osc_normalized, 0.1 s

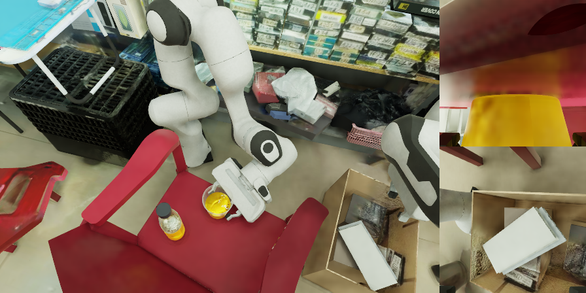R 329 -226 389, -30 -35 -89, 70 56 -45, 78. L -57 38 278, -95 -9 -31, 9 -100 0, 77. Camera -191 -177 997, 28 47 -84, 87 -50 1

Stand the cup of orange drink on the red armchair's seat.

[0.000, 0.000, 0.000, 0.000, 0.000, 0.000, -1.00, 0.038, 0.004, 0.016, 0.000, 0.000, 0.000, -1.00]
